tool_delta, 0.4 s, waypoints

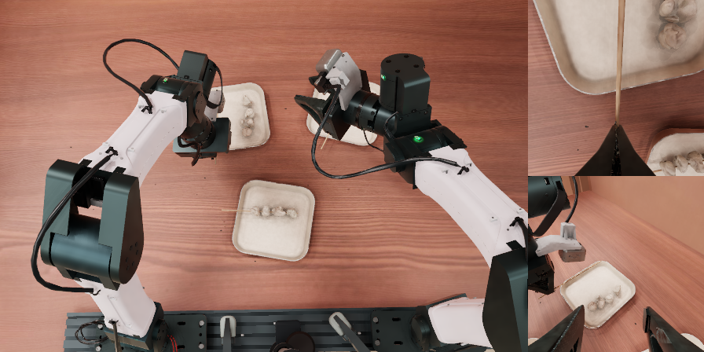R 63 682 373, -75 39 53, 57 0 82, 43. L -113 828 323, 17 98 3, 98 -17 -6, 1. Camera 894, -2 95 31, 100 2 0

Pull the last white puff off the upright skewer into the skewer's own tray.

R501496486504504500501 L506500511508488489499
